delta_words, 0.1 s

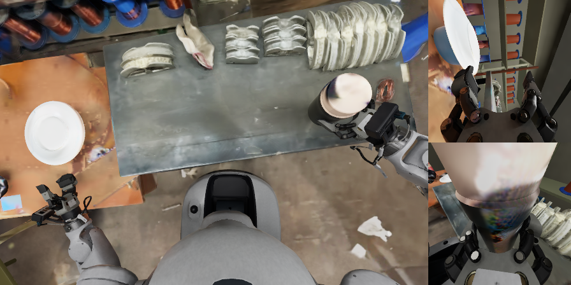R 249 572 104, -79 17 58, 59 -2 81, 96. L -586 678 -117, -39 -17 91, 7 -99 -15, 96. Camera 836, -8 100 1, 100 8 0

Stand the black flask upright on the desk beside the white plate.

R left 17 up 8 tipnear 1 ccw 2 close 41 L right 4 up 12 cw 1 tipleft 1 open 25
